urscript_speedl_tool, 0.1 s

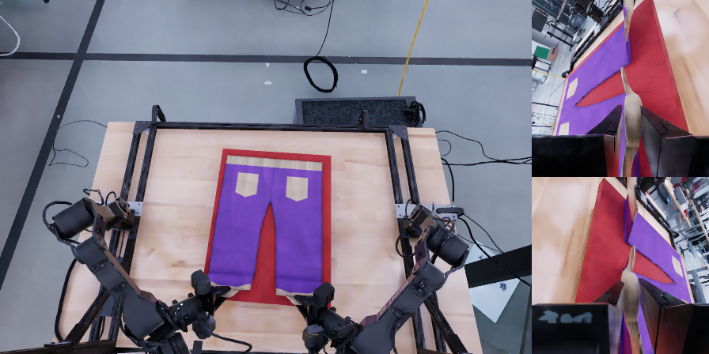R 72 880 41, -70 49 52, 3 -70 71, 12. L -114 877 60, 76 50 41, -7 70 -71, 12. Camera 1020, -1 92 40, 100 1 0

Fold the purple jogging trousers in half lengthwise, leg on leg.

speedl(in_tool([-0.002, -0.017, 0.002, -0.03, 0.00, -0.03]), a=5) # right
rq_move(255) # right
speedl(in_tool([-0.002, 0.012, 0.004, 0.03, -0.01, 0.05]), a=5) # left
rq_move(255) # left
